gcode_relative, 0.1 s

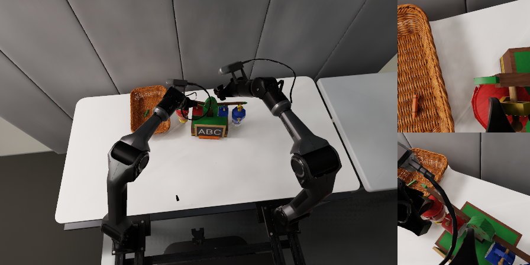R 459 -113 308, 60 41 -68, 45 -88 -13, 66. L 487 57 186, 51 -7 -86, -18 -98 -3, 26. Camera -80 21 982, 47 -3 -88, -9 -100 -1

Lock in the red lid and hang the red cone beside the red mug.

T1 G91 G1 X0.0 Y0.0 Z0.0 A0.0 B0.0 C0.0 S66.4
T2 G91 G1 X0.0 Y0.6 Z-1.1 A0.0 B0.0 C0.0 S13.6
